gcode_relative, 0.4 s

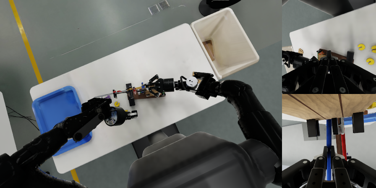R 360 -15 124, 30 91 -28, -93 34 10, 8. L 224 88 237, -19 -48 -86, 10 86 -50, 0. Camera 235 51 926, 11 -4 -99, -33 -94 0

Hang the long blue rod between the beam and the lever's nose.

T1 G91 G1 X0.6 Y0.0 Z14.5 A0.0 B0.0 C0.0 S0.0
